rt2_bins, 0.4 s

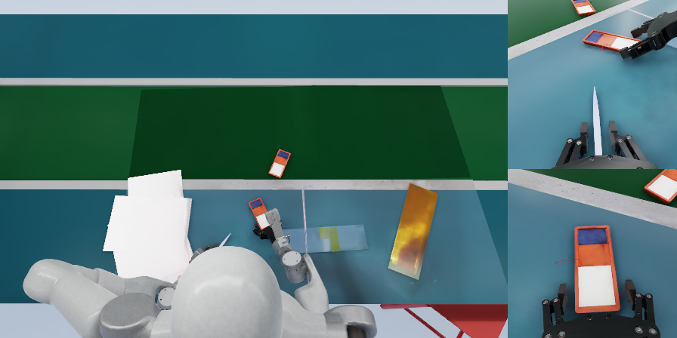R 365 -60 19, 71 34 -61, 43 -90 1, 71. L 261 114 15, 74 -52 -44, -58 -82 0, 27. Camera 37 -26 1227, 42 1 -91, 3 -100 0

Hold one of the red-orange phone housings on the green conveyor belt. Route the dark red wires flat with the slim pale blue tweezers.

0 128 128 128 128 128 128 0 129 128 124 128 128 128 162
